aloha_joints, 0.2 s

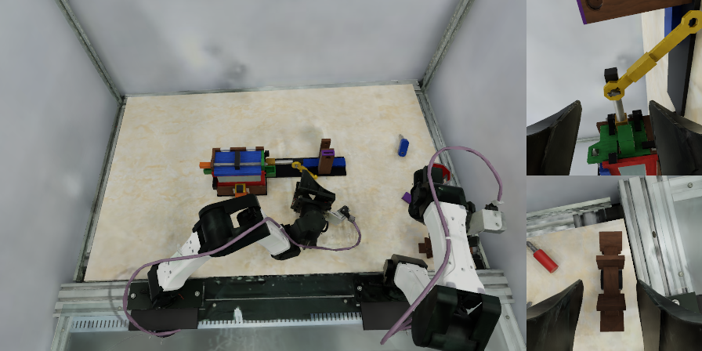R joints -14 51 39 -75 53 87, 92 -448 130, -16 -78 -60, -98 21 -2, 53. L joints -73 132 61 63 -59 93, 297 -88 97, 97 -23 -7, -3 17 -98, 66. Camera -194 7 963, 51 2 -86, -2 -100 -4
[-1.271, 2.297, 1.072, 1.091, -1.035, 1.621, 0.73, -0.238, 0.891, 0.681, -1.303, 0.933, 1.520, 0.59]

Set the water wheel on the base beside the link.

[-1.271, 2.302, 1.072, 1.083, -1.033, 1.619, 0.73, -0.238, 0.891, 0.681, -1.303, 0.933, 1.520, 0.59]
